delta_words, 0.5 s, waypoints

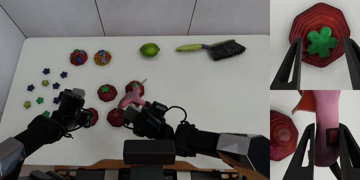R 1 716 266, -27 59 76, 52 -58 63, 24. L -235 783 266, 11 87 48, 97 1 -22, 42. Camera 846, -5 91 42, 100 5 0

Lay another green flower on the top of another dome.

R right 0 close 24 L left 55 up 23 away 6 tipaway 1 ccw 12 open 1
